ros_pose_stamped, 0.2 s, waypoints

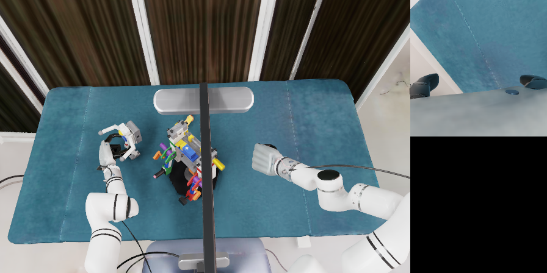R 392 -250 257, 13 -49 -86, 47 79 -38, 103, tips -15 69 143, -23 159 147, -24 69 86, -40 74 74, -55 78 62. L 590 269 121, 70 -66 -26, 69 72 0, 44, tips -12 90 127, 3 129 151, 10 72 83, 28 75 80, 45 79 71. Camera -43 0 1238, 49 -2 -87, -6 -100 -1
right_pose: {position: {x: 0.3922, y: -0.2498, z: 0.2570}, orientation: {x: 0.222, y: 0.939, z: -0.231, w: 0.123}}
right_gripper: {position: 0.1027}
right_thumb: {thumb_x: -0.0149, thumb_y: 0.0694, thumb_z: 0.1430}
right_index: {index_x: -0.0231, index_y: 0.1593, index_z: 0.1474}
right_middle: {middle_x: -0.0239, middle_y: 0.0688, middle_z: 0.0859}
right_ring: {ring_x: -0.0395, ring_y: 0.0744, ring_z: 0.0735}
right_little: {little_x: -0.0554, little_y: 0.0776, little_z: 0.0621}
left_pose: {position: {x: 0.5897, y: 0.2695, z: 0.1206}, orientation: {x: 0.295, y: 0.736, z: -0.224, w: 0.566}}
left_gripper: {position: 0.0445}
left_thumb: {thumb_x: -0.0115, thumb_y: 0.0898, thumb_z: 0.1270}
left_index: {index_x: 0.0027, index_y: 0.1290, index_z: 0.1513}
left_middle: {middle_x: 0.0102, middle_y: 0.0724, middle_z: 0.0833}
left_ring: {ring_x: 0.0284, ring_y: 0.0753, ring_z: 0.0798}
left_little: {little_x: 0.0450, little_y: 0.0793, little_z: 0.0707}

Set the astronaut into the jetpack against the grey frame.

right_pose: {position: {x: 0.3921, y: -0.2499, z: 0.2569}, orientation: {x: 0.222, y: 0.939, z: -0.231, w: 0.123}}
right_gripper: {position: 0.1059}
right_thumb: {thumb_x: -0.0149, thumb_y: 0.0695, thumb_z: 0.1429}
right_index: {index_x: -0.0231, index_y: 0.1588, index_z: 0.1476}
left_pose: {position: {x: 0.5893, y: 0.2707, z: 0.1300}, orientation: {x: 0.297, y: 0.737, z: -0.223, w: 0.565}}
left_gripper: {position: 0.0000}
left_thumb: {thumb_x: -0.0115, thumb_y: 0.0897, thumb_z: 0.1271}
left_index: {index_x: 0.0027, index_y: 0.1284, index_z: 0.1513}
